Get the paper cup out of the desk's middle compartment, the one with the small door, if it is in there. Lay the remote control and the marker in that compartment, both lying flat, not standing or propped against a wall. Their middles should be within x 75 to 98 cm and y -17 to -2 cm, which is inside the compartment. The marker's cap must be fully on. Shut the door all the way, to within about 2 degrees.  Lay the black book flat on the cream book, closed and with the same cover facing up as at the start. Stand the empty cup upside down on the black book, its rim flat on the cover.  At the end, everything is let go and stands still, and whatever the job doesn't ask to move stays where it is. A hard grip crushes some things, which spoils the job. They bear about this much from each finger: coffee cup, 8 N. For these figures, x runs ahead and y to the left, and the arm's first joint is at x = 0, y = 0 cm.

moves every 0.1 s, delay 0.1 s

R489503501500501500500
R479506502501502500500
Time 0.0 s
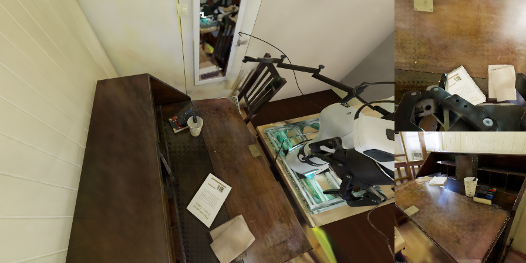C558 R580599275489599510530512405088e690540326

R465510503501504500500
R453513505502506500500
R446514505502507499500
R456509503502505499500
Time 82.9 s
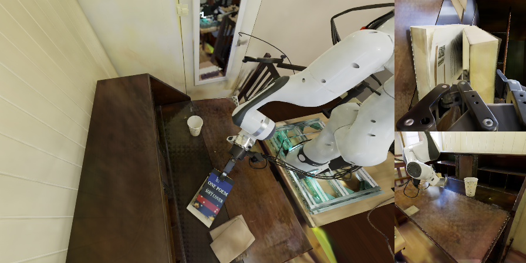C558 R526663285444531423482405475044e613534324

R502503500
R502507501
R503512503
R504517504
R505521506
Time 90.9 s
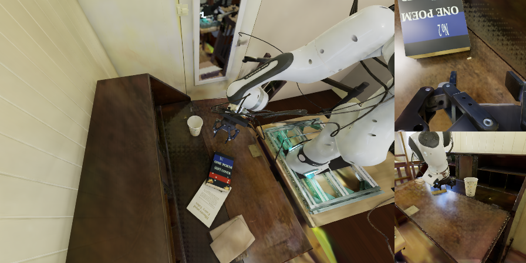C558 R533674339466581452412491547066e618533328

R521499486515495494500
R520501488515495493500
R515500489512496495500
R513499490511497496500
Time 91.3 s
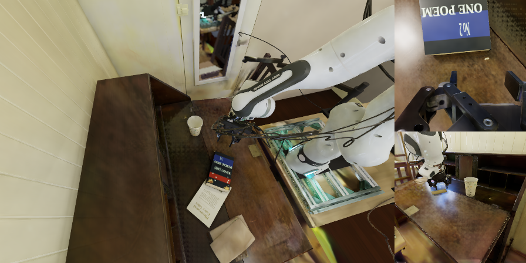C558 R537674335475588460409492540066e623531324

R511499493510497497500
R511500494509497497500
R510500494509497497500
R510500493509497497500
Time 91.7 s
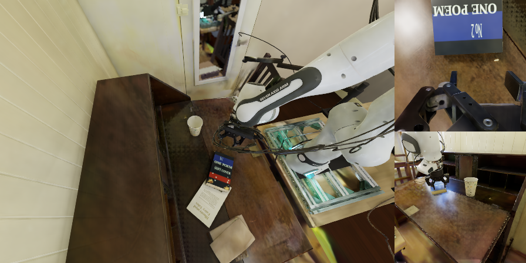C558 R540674332480592466407493536066e626530322

R509500493509497497500
R508499494507498498500
R506499496505499500500
R504498499504500501500
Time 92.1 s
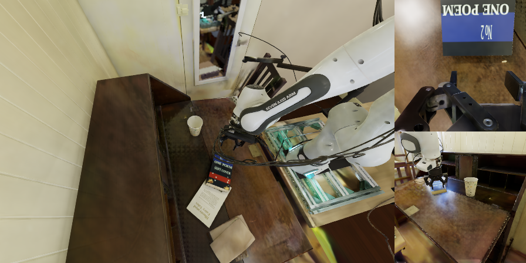C558 R542675330484594471406495533066e627529321

R503499501503500501500
R502499501
R502499501
R502499501
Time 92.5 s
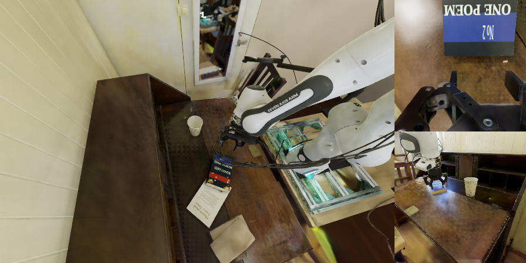C558 R542675330484595472406494533066e628529320

R502499501
hold
hold
hold
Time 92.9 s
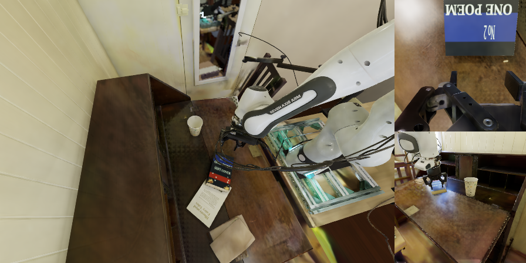C558 R542674330483595473406493533066e629529320

hold
hold
hold
hold
